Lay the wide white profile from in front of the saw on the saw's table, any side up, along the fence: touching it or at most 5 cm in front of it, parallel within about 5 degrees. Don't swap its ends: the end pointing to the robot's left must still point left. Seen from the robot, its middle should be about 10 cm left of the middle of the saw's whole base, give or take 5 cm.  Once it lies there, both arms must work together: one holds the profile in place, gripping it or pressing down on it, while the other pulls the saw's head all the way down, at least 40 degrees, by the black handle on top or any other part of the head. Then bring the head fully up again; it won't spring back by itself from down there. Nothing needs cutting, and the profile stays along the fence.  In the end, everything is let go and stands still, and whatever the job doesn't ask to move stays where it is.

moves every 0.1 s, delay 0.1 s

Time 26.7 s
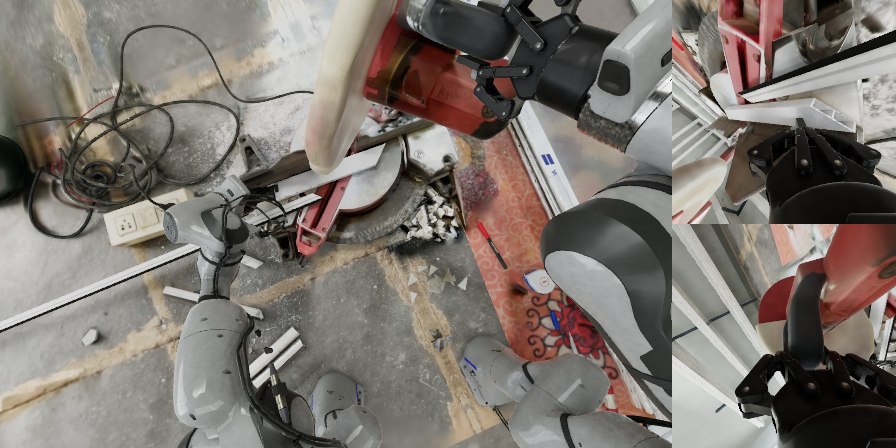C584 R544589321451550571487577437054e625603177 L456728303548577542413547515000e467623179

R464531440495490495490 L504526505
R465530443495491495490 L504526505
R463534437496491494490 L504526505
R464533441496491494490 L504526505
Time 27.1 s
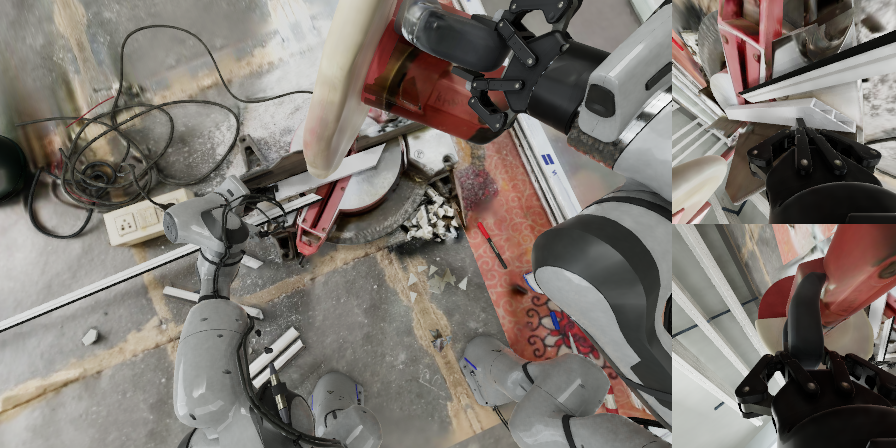C584 R543591318451549572488578439054e627602175 L456728303548577542413547515000e467623179

R466531444495491494490 L504526505
R464535440496491494490 L504526505
R466533445496491494490 L504526505
R462539436498491492490 L504526505
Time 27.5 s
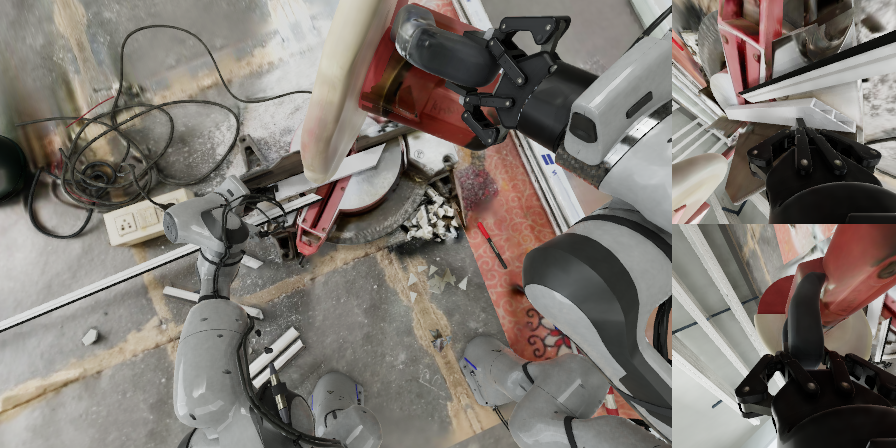C584 R541592314451548573490580440054e629602172 L456728303548577542413547515000e467623179

R464537440497492493490 L504526505
R466535445497492493490 L504526505
R464540439498492492490 L504526505
R466538445498492493490 L504526505
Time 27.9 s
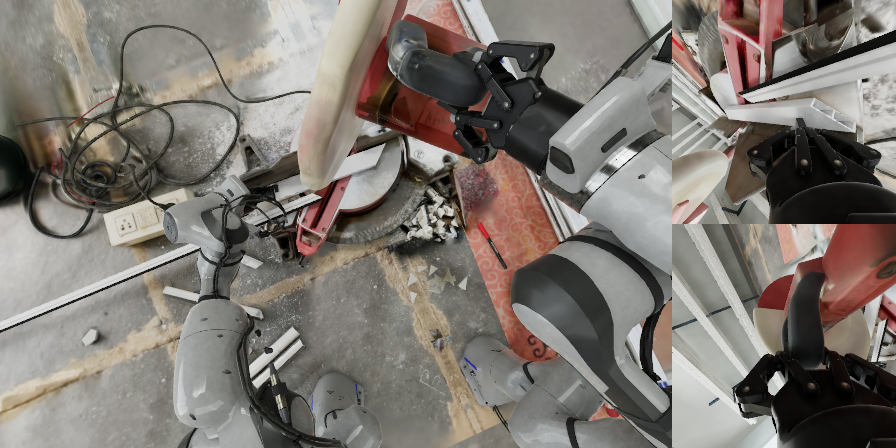C584 R539595309451547573492581442054e631602169 L456728303548577542413547515000e467623179

R468536448497492493490 L504526505
R465541443499492492490 L504526505
R467539448498493492490 L504526505
R464545441501493491490 L504526505
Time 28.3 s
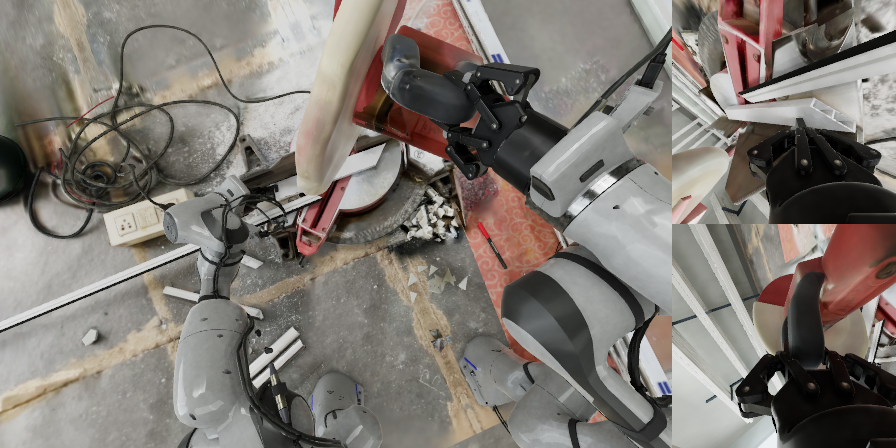C584 R537597304451546574494583444053e633602166 L456728303548577542413547515000e467623179

R467542446500493492490 L504526505
R465546443501493491490 L504526505
R468542449499493492490 L504526505
R466547445501493491490 L504526505
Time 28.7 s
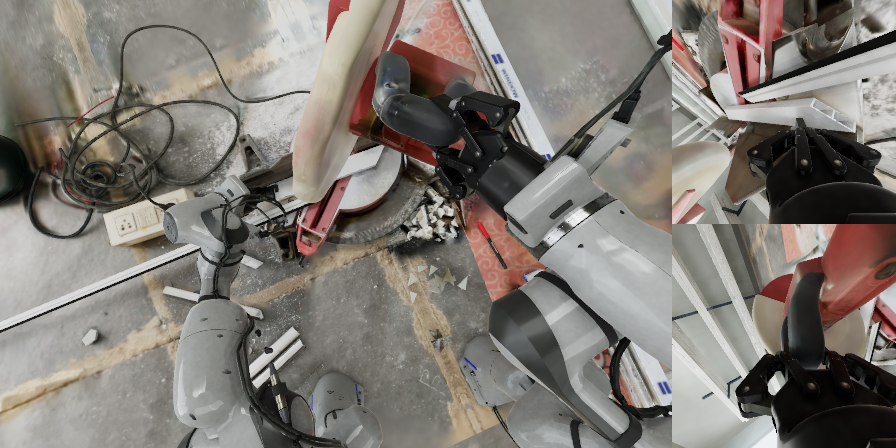C584 R534601298452545576497585448053e634602162 L456728303548577542413547515000e467623179

R469543452500494492490 L504526505
R467549447502494490490 L504526505
R469544453501494491490 L504526505
R468550448502494490490 L504526505
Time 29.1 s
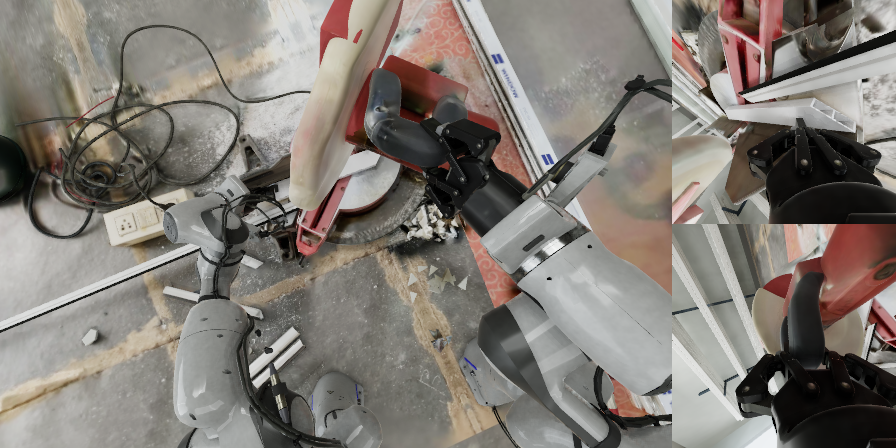C584 R531605292453543577500587451053e635603157 L456728303548577542413547515000e467623179

R470545454501494491490 L504526505
R468551451503495490490 L504526505
R467556448505495490490 L504526505
R470551454503495491490 L504526505
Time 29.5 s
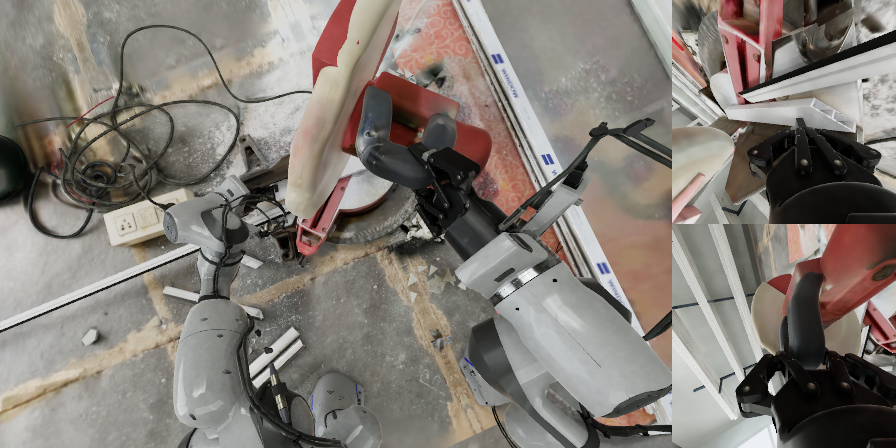C584 R528611285455542579504589455053e635603153 L456728303548577542413547515000e467623179

R469555452504494490490 L504526505
R472548460502494491490 L504526505
R472552459504495491490 L504526505
R471557457505495490490 L504526505
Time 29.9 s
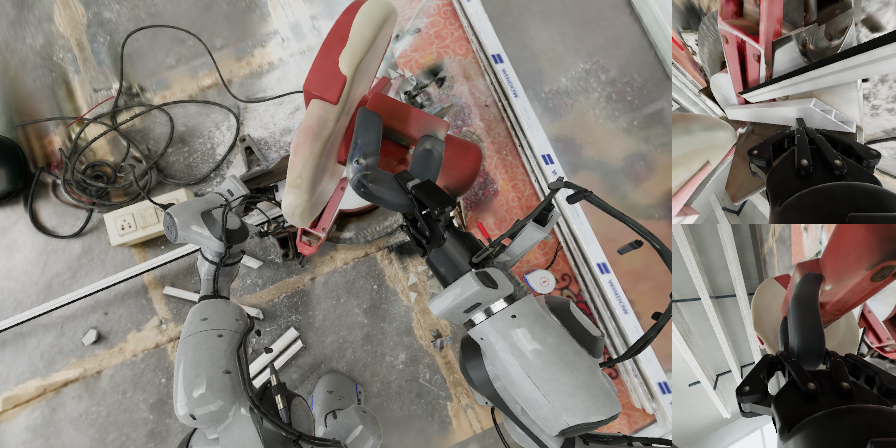C584 R525617278456540581508591460053e633605146 L456728303548577542413547515000e467623179

R469563453507495489490 L504526505
R472556460505495490490 L504526505
R476547468502495491490 L504526505
R476549469503494491490 L504526505
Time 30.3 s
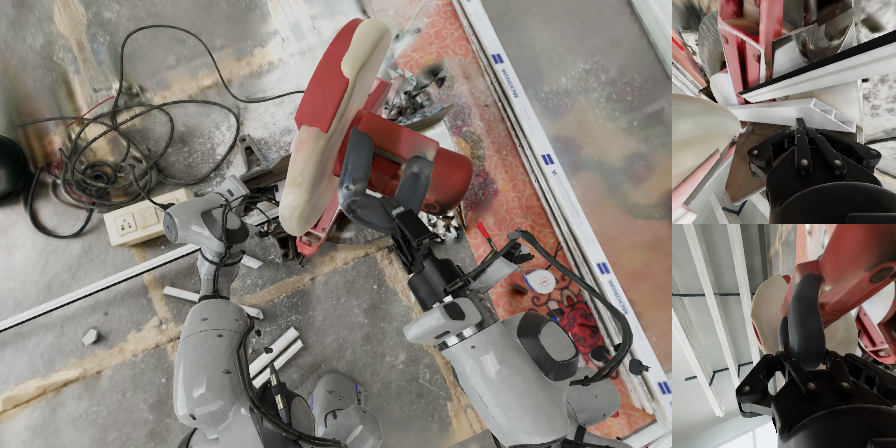C584 R522626270458536583512593466053e629607138 L456728303548577542413547515000e467623179

R476553468505495491490 L504526505
R474560464507495490490 L504526505
R476555469505495491490 L504526505
R476557469506494490490 L504526505
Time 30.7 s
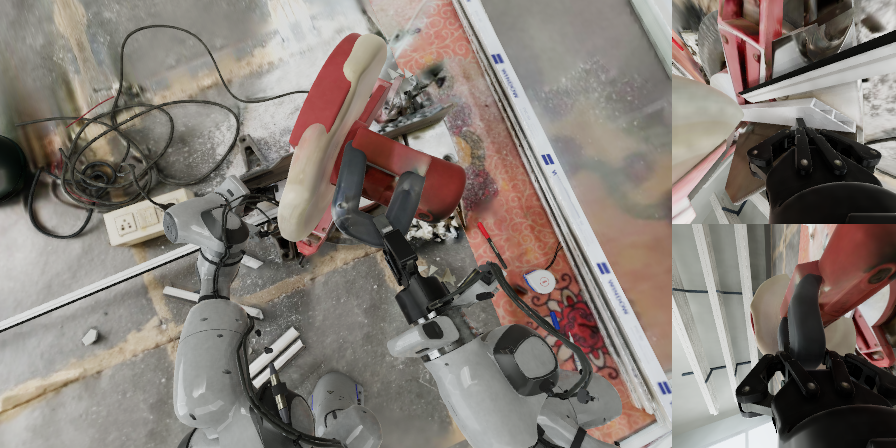C584 R519633264460533586516594471053e623610131 L456728303548577542413547515000e467623179

R476560469506494489490 L504526505
R476564468507494488490 L504526505
R478556473505495489490 L504526505
R479558474506495489490 L504526505
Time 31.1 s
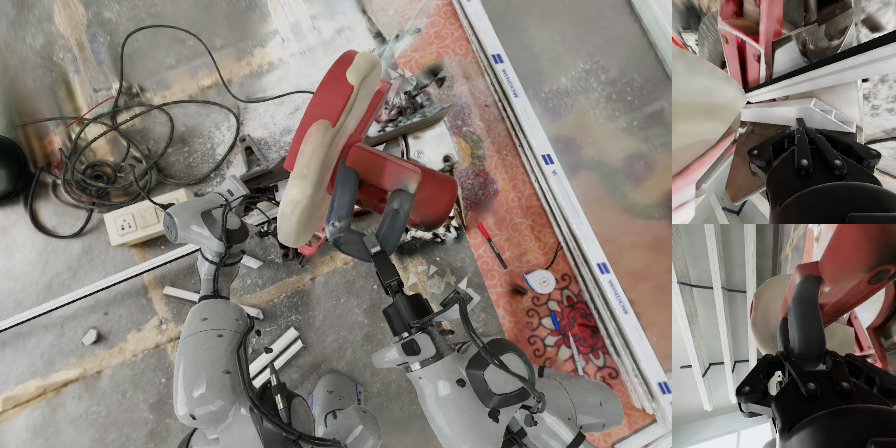C584 R516643258461528588521595478053e614617121 L456728303548577542413547515000e467623179

R479558476506495489490 L504526505
R480557478506495489490 L504526505
R481555479505495489490 L504526505
R483545485503495490490 L504526505
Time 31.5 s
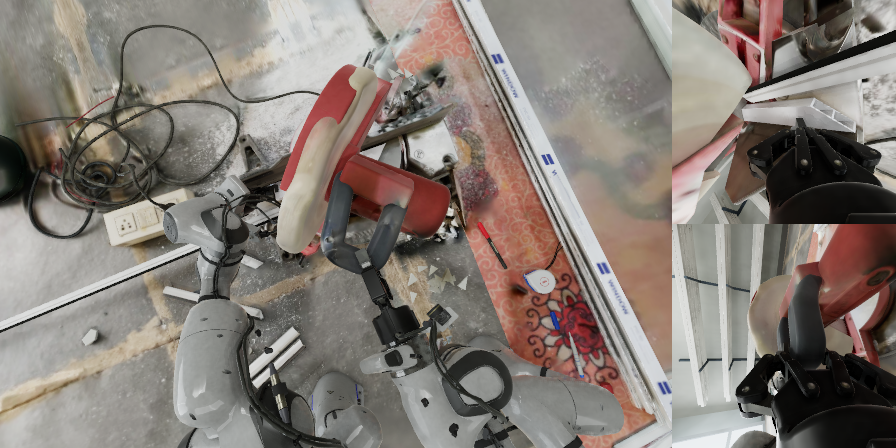C584 R514653252463524590525596485053e605628112 L456728303548577542413547515000e467623179

R484540488503495491490 L504526505
R485536490502495492490 L504526505
R486534491502495492490 L504526505
R486533492502496492490 L504526505
